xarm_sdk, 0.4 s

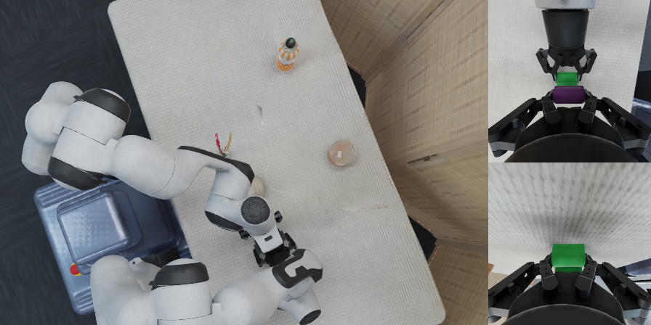R 432 -251 25, -7 70 -71, -100 -9 0, 60. L 424 -216 107, 2 -20 -98, -100 -10 0, 59. Camera 393 -141 1495, 4 10 -99, 93 -37 0
right.set_servo_cartesian([432.4, -251.1, 24.9, 180.0, 45.0, -84.7])
right.set_gripper_position(597)
left.set_servo_cartesian([423.7, -216.1, 106.6, 179.9, -11.4, -84.3])
left.set_gripper_position(591)

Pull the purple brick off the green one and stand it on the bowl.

right.set_servo_cartesian([430.2, -251.4, 21.7, 179.8, 44.8, -84.2])
right.set_gripper_position(845)
left.set_servo_cartesian([426.5, -175.7, 105.1, 179.9, -11.6, -84.4])
left.set_gripper_position(188)
